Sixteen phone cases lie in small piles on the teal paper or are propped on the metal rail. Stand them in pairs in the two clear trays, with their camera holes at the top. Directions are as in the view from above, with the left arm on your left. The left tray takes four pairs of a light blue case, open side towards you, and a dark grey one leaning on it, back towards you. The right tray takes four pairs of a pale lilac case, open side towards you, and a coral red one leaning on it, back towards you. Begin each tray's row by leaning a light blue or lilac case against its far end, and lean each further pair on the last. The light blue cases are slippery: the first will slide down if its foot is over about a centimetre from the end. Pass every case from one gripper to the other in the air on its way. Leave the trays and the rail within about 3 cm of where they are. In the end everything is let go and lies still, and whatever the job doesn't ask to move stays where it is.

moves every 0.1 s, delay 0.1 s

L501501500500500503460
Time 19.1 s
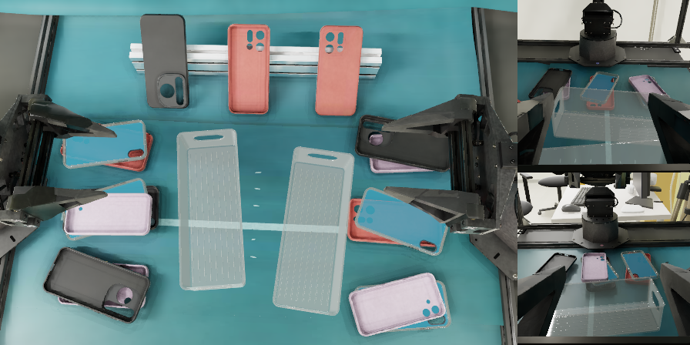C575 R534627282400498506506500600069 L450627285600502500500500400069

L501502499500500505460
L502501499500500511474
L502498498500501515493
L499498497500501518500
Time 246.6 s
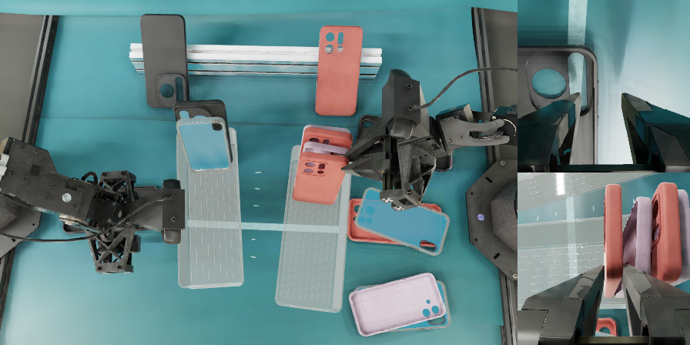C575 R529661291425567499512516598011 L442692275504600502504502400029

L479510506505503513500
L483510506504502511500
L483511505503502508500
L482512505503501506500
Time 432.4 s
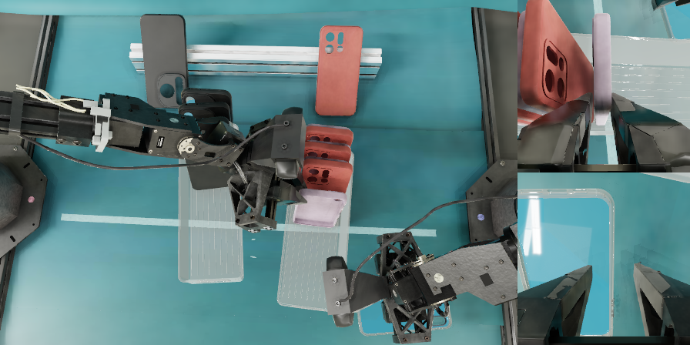C575 R552691250500600501490499599029 L512665284571569485489490401011

R503509498
R502508497
R502507498
R503507498
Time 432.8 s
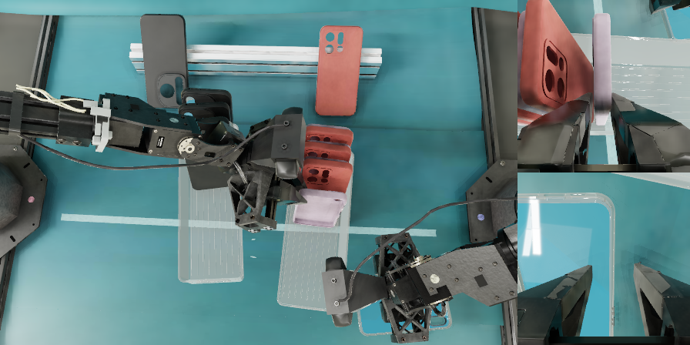C575 R552693250500600501490499600029 L512665284571569485489490401011

R503506498
R503506498
R503506498
R503505498
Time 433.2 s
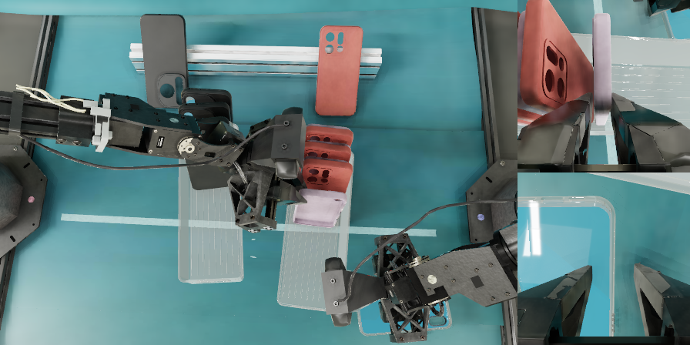C575 R552695250500600501490499600029 L512665284571569485489490401011

R503505498
R500500500500500500500
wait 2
R500498499
R501498500
R500498499
R500497499500500500471 L500500500500500500514
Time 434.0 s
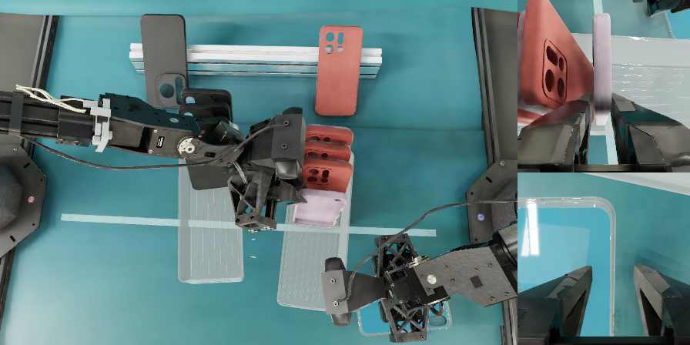C575 R552695250500600501490499599029 L512665284571569485489490401011

R500497499500500500471 L500499500500500499506
R500497499500500501485
R498497498 L500498500
R498497498 L499497501
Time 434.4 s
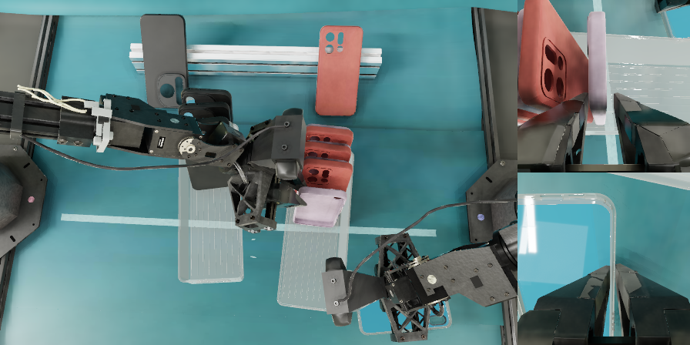C575 R553695250501600501490499599002 L512666284570569485489490401017

R498497498 L497496502
R499498498 L494494502
R499497498 L492488502
R499494498 L488481504
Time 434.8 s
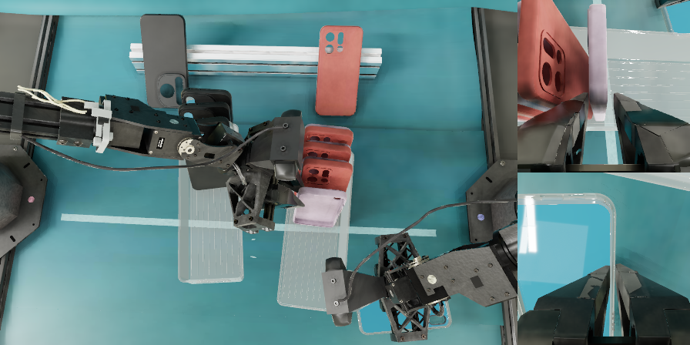C575 R552695250501600501490499599002 L511667284569570485489490401017

R499491497 L485475506
R499478498 L476466508499498498500
R498467497500499501499 L467461508498497499500
R495457496501495502499 L459455505495494500500
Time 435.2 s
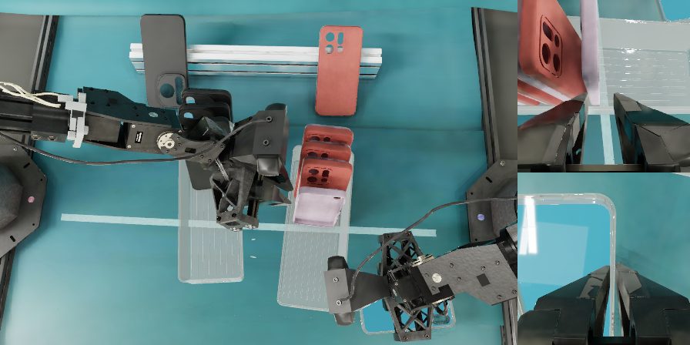C575 R553691251501600502489498599002 L504661284569571484489489401017

R493453494503491503499 L454453501493493501500
R492460493505488503499 L457457497493493502517
R490468492506486503499 L461463497493494502517
R489473493506485503499 L464469496493494502510
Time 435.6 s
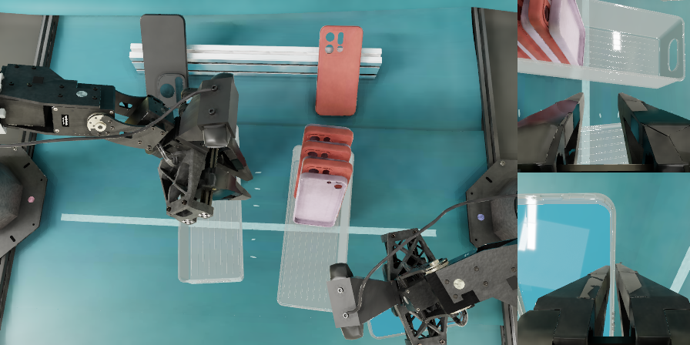C575 R552679250500600507480493598002 L490646284568572483497479402028

R492481494504490502499 L477479499496496501500
R490482494504490502499 L478479498496495501500
R487479493505489503499 L473478496493494503500
R486478493506487503499 L469471492492493503500
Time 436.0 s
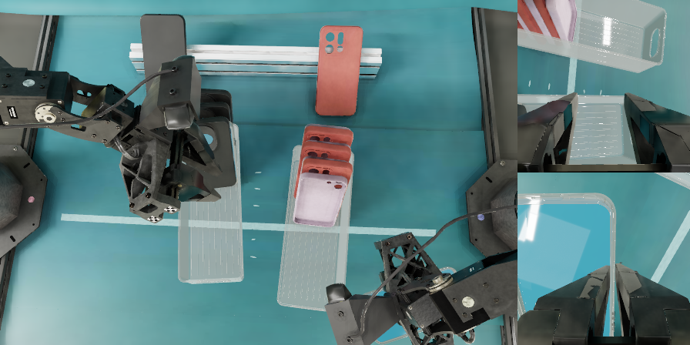C575 R550673251498599513467487594002 L481639282566573482505472404033

R485478492507485503499 L467471491491493503500
R483478492507484503499 L467472490490493504500
R484480493506486502499 L471475490491493503500
R481478493508485502499 L472475488489492504500
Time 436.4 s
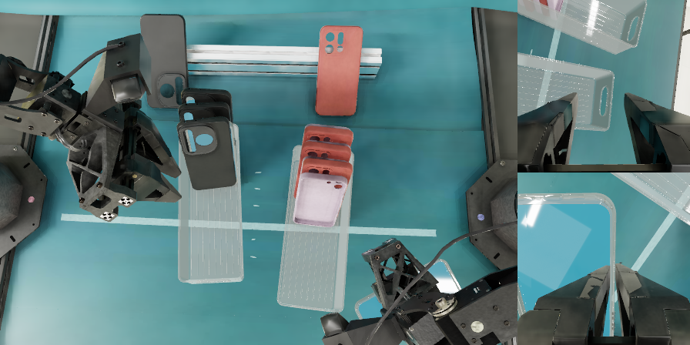C575 R547667250493598521452478585002 L470629280564574480517460410033

R476475492509483503499 L472472485487491505500
R472473491510480503499 L476473485485489505500
R470473490510479504499 L481475484485489505500
R468475491510480504499 L488481484485489505500
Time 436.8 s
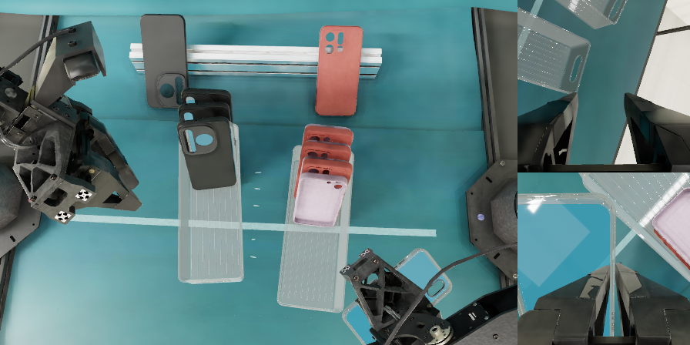C575 R540660251486594530435469569002 L461622275561576475534448422033

R467476491510480504499 L493486484485489505500
R464476492510480504499 L501491484485489505500
R462476491510480504499 L506495484485489505500
R461477491510481504499 L514502484486489505500
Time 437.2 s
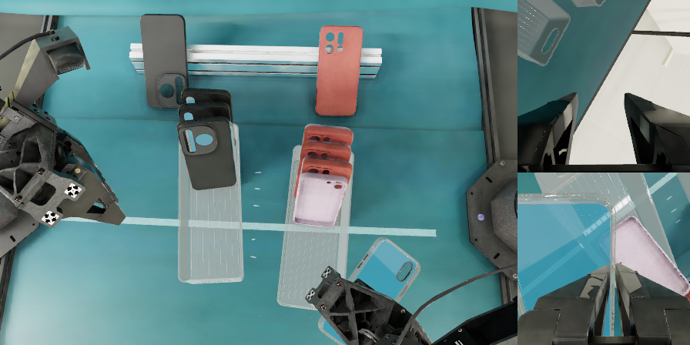C575 R528654251475590537421459546002 L459619271558576470550438440033

R460477492510481504499 L519507484486490505500
R472483494506488503499 L516504489491494503500
R471484495505488503499 L513504493494496501500
R464482495506486504499 L513504494495497501500
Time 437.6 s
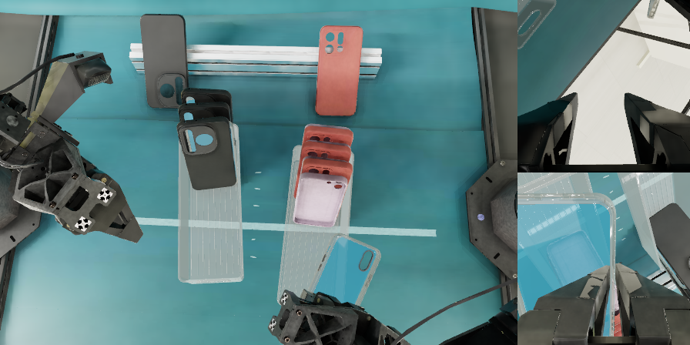C575 R517649250466585540414455524002 L463621267557575466560434455033

R469484497505489504499 L511503495497498501500
R468484496505489504499 L507501497
R463483495507486504499 L504498498
R467484496505488504499 L504497499
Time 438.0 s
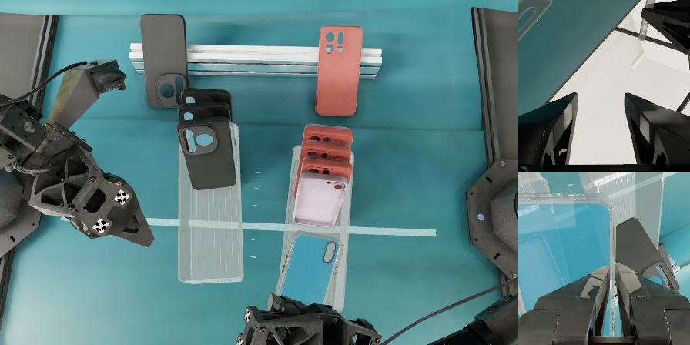C575 R506646250459581541412453505002 L466623266556575465563434459033

R466485497505489504499 L503497499
R462484496506487504499 L504497499
R465483496505488505499 L504497499
R468485498504490505499 L503497499
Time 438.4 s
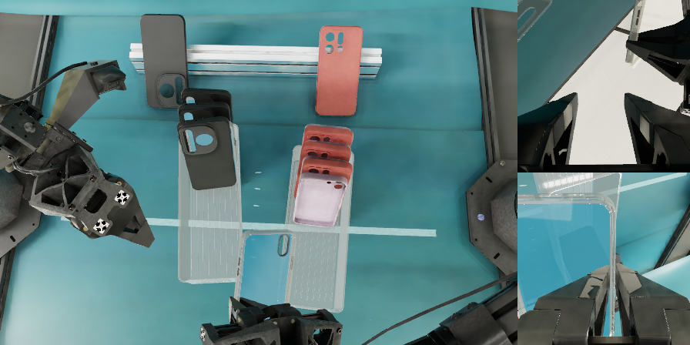C575 R494644251451578540413452487002 L466623266556575465563434459033

R471486498504491504499 L503497499
R474486498503493504499 L503496499
R478487498502494503499 L504497499
R482486498501495503499 L503496499
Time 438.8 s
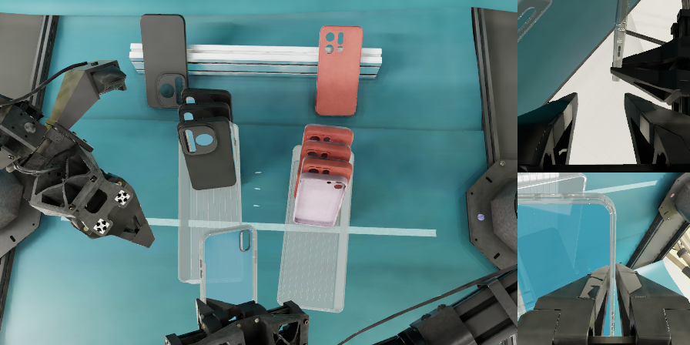C575 R484643251446575539416452475002 L466623266556575465563434459033

R487487498500497503499 L503496499
R489488499500498504499 L503496499
R490489499500498503499 L503496499
R489487498500497503499 L503496499
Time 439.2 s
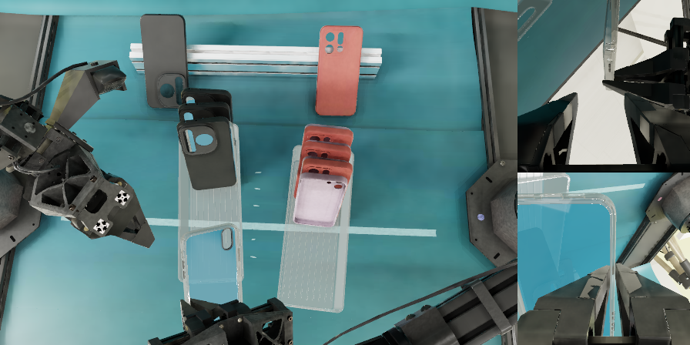C575 R480643251444574538417452470002 L466623266556575465563434459033

R489487499500497503499 L503496499
R489488499500497503499 L503496499
R492487499499498503499 L503497499
R495488499499499503499 L503496499
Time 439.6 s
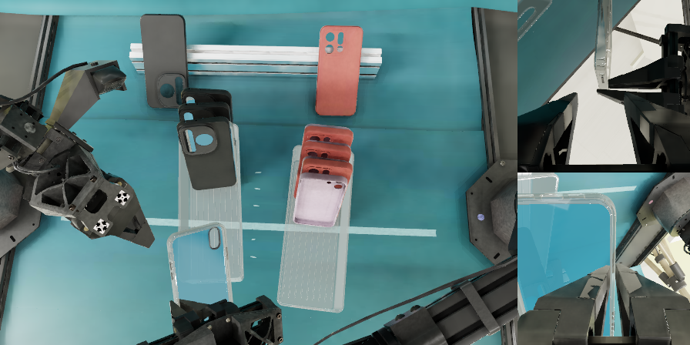C575 R477642251443573537418453466002 L466623266556575465563434459033

R497487500499500504499 L503496499
R497487499499500503499 L503497500
R498488500499500503499 L503496500
R499488500499500503499 L503496499
